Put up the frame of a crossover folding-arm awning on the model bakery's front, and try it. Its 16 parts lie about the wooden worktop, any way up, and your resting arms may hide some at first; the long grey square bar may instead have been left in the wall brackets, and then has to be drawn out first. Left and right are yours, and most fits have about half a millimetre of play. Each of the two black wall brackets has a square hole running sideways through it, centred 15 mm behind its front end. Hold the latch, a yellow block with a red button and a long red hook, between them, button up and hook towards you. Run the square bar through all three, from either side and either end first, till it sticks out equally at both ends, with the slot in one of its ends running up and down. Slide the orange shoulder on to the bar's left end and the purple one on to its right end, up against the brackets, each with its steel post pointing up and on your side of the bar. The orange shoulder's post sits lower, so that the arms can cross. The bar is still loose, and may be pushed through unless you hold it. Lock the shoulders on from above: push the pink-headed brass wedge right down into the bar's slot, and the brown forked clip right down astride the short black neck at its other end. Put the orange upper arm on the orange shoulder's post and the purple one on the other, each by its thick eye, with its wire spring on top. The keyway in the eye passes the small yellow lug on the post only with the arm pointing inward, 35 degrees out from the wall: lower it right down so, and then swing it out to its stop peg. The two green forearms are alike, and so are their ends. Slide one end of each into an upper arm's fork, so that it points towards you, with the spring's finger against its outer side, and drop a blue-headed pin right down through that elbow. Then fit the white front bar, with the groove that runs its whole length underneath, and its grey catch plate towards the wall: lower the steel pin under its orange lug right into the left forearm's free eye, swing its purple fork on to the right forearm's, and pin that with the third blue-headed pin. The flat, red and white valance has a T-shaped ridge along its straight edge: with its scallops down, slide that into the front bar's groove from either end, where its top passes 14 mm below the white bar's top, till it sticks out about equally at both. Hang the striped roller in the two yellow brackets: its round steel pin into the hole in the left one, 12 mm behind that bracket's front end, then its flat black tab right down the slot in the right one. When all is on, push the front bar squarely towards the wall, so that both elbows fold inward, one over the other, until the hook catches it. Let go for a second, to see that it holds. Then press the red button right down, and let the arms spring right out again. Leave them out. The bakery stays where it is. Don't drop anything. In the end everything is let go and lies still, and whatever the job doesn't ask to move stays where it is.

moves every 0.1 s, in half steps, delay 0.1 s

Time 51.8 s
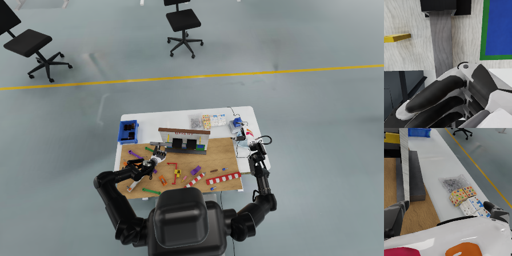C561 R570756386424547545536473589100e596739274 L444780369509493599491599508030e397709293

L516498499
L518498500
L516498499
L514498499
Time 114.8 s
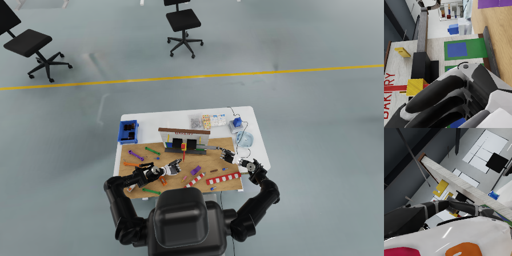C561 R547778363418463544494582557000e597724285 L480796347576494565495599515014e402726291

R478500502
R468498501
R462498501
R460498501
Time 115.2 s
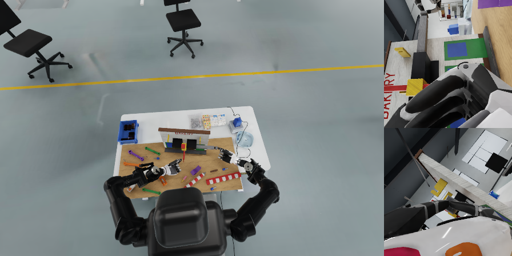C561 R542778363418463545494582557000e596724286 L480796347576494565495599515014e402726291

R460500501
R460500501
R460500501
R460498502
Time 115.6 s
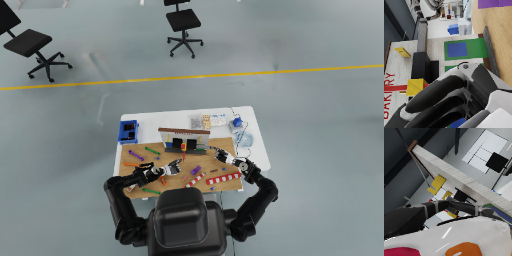C561 R536778364418463545494582557000e595724287 L480796347576494565495599515014e402726291

R460500501
R460498501e492514503
R466500501e492514501
R474502500
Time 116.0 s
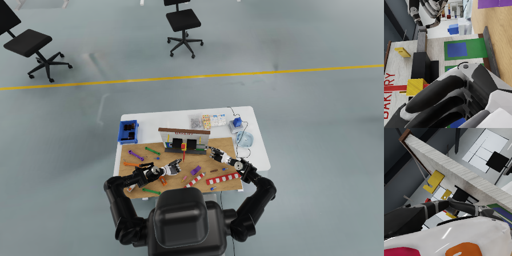C561 R528777365418463544494582557000e593725289 L480796347576494565495599515014e402726291

R478502498
R480500498
R480498500
R482498500
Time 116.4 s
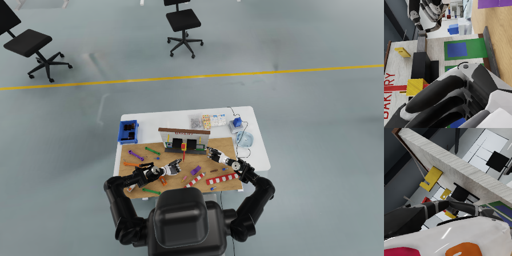C561 R524778365418463545494582557000e592726289 L480796347576494565495599515014e402726291

R486498499
R488498499
R490498499
R490498501
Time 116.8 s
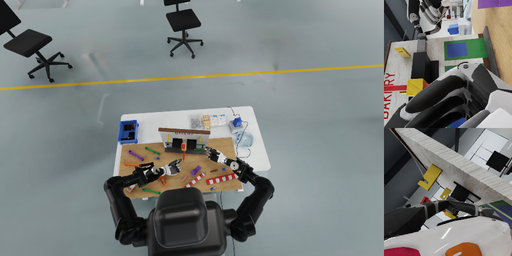C561 R522778365418463544494582557000e591726290 L480796347576494565495599515014e402726291

R492498501
R496500500
hold
hold
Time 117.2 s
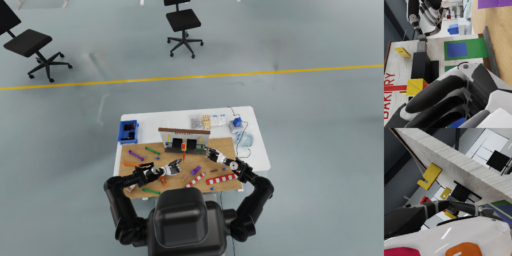C561 R521778365418463544494582557000e591726290 L480796347576494565495599515014e402726291

R496498500
R494500499
R496500500
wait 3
R504500500 L488490495500504504510
R510500499 L477482488499510508510
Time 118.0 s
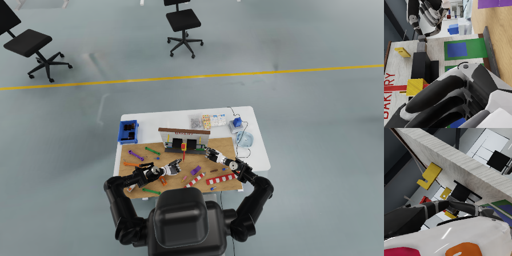C561 R520778365418463544494582557000e591727290 L480796347576494565495599515014e402726291

R520500500 L454484480500518518512
R528500500 L436494472500526524510
R522502500 L420498469497530530512
R510502501 L412496468497534532510
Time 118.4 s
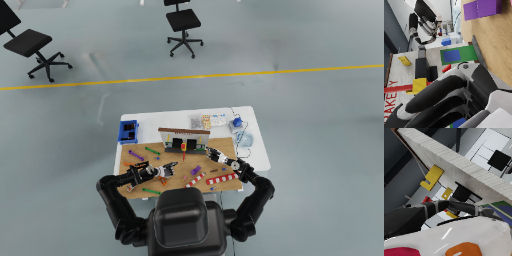C561 R523777364418463543493582557000e592726290 L470796339586507551483598514027e396716290

R504502500 L412496468497536534512
R504502500 L414496472497536534510e484448495
R504502500 L420500473495534532511e492456499
L416510473493532534509
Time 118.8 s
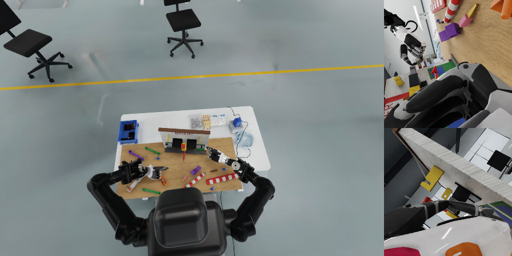C561 R524778364418463544493582557000e592726290 L455797332592528528466593517037e393706290

L426514479495532532506
L437520484495530530500
L457534488496524526500
L477540492498520520500e541498536
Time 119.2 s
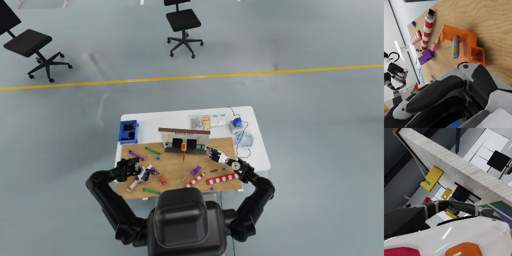C561 R524778364418463544493582557000e592726289 L437802325585553503448582522042e395700292

L499538494499512512500e543502534
L521526510502508504500
L516516505
L504508498
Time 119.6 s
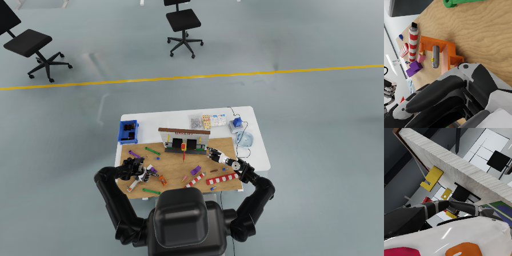C561 R524778365418463544493582557000e592726289 L436809324581559496444579526042e401701297

L502500502
L502500502
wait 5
L508508501
L516518499
L516518495
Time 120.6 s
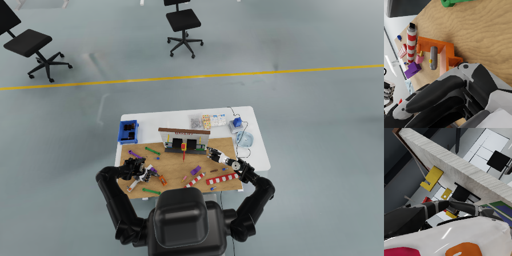C561 R524778365418463544493582557000e592726289 L437810324580560496443578526042e402703298

L516518495e525504516
L516518497e530502519
L524512504
L518510504
